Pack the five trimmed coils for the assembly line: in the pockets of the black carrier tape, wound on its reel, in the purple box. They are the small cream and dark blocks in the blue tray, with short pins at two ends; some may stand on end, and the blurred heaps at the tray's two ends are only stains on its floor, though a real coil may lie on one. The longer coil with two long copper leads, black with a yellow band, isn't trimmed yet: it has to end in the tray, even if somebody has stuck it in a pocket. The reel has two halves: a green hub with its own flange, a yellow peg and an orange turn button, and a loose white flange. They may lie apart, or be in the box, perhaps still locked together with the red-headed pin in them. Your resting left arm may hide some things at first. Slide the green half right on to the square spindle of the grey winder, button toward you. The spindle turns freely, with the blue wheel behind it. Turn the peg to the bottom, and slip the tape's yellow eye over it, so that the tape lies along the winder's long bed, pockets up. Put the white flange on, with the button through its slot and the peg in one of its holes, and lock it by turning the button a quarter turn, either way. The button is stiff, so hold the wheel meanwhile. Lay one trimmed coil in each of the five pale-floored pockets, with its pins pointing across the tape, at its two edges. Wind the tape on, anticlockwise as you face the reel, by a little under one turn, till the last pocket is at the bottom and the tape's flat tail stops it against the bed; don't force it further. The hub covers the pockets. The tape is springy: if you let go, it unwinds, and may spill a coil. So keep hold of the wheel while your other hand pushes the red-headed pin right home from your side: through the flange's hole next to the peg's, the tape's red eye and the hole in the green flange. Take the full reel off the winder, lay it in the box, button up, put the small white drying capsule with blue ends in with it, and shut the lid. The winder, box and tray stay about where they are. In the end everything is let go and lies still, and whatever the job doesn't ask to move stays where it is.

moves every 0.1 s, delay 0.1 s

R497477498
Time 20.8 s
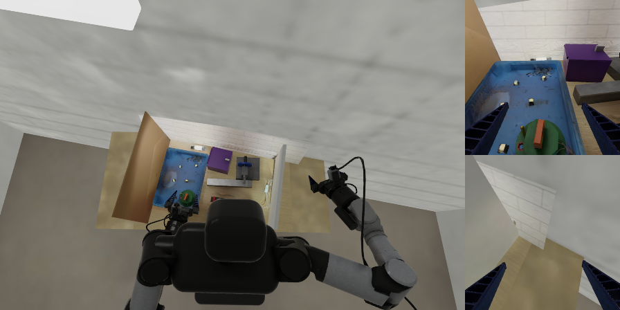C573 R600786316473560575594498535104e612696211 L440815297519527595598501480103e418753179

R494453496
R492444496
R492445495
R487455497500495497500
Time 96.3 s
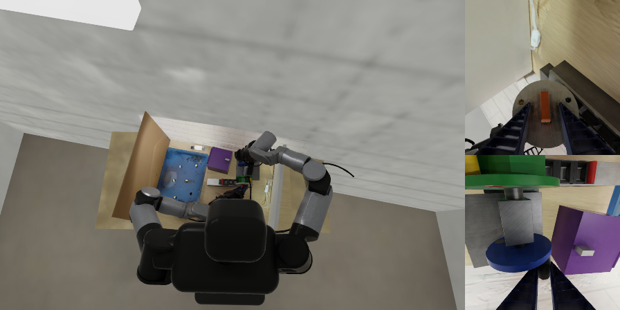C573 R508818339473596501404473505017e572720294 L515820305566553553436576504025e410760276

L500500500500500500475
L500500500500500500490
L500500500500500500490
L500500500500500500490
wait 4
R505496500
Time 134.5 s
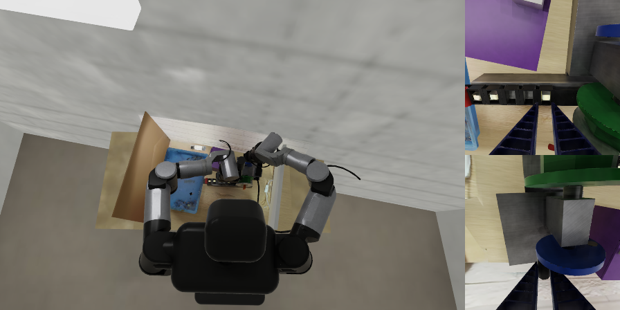C573 R522822338483599500402483505017e575719293 L494821312500600500600500496020e434736298

L502492501
L500499499
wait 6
L486500501500508500510
L472500501500516499510
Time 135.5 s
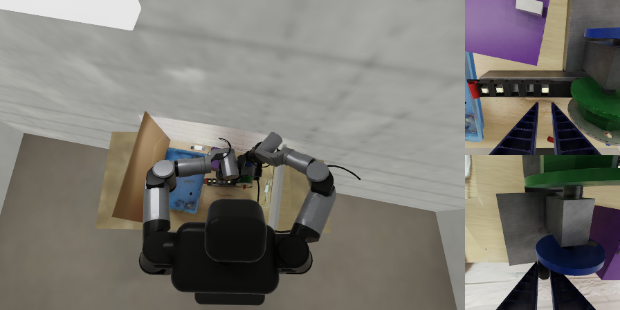C573 R522822338483599500402483505017e575719293 L492819312501600500599499490024e430733298

L463502500500517499506
L464502499499517500500
L478502499499510500500
L479502500500510500500
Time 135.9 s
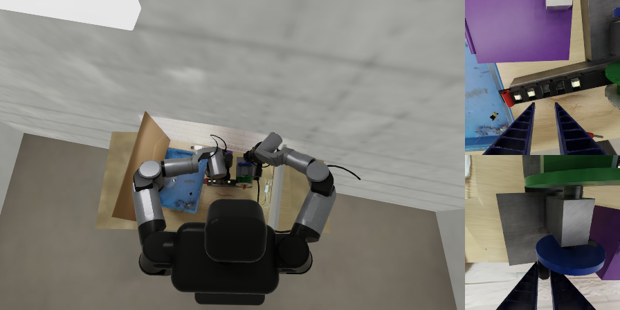C573 R522822338483599500402483505017e575719293 L479819314501600500595499469029e419731297

L471503500500515499500
L475503500500510500500
L477504499500510500500
L471505500500515499500
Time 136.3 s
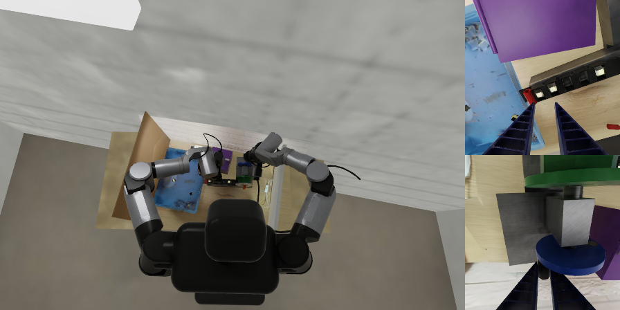C573 R522822338483599500402483505017e575719293 L470819314502600500588498452029e411729295

L474505501500510500500
L476505500500510500500
L471506501500515500500
L474506500500510501500
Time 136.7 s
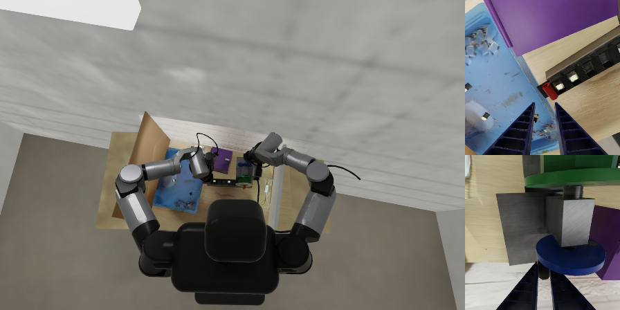C573 R522822338483599500402483505017e575719293 L457821315502600500577499436029e404727292

L477506499500510500500
L471507500500515500500
L474507500500509501500
L477508500500510500500
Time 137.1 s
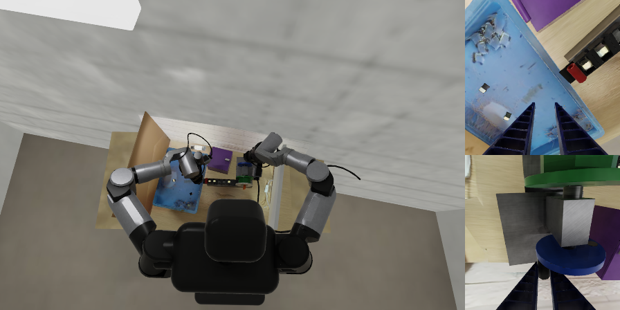C573 R522822338483599500402483505017e575719293 L447823316501600500566499425029e397726288

L471509500500515500500
L474508499499509501500
L475508500500510501500
L470510501500515500500
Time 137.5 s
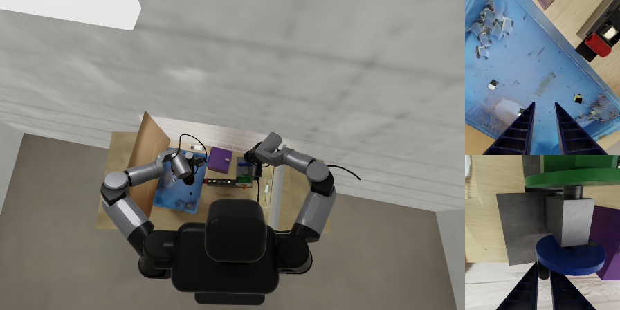C573 R522822338483599500402483505017e575719293 L438826317502600500551499414029e392724285

L474509499500509501500
L479508499500508501500
L479508500500511500500
L476508499499509501500
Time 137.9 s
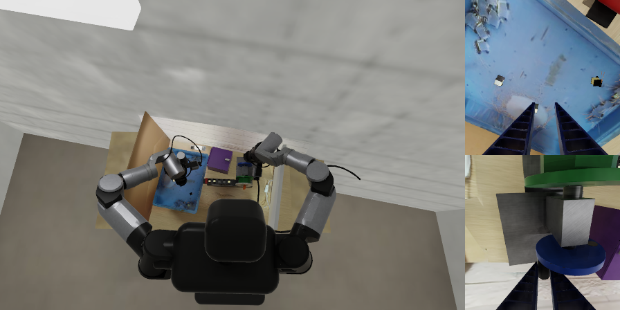C573 R522822338483599500402483505017e575719293 L428829317501600500536500407029e389724282

L485506499500506501500
L489505499500505501500
L489505499500506500500
L489505499500505500500
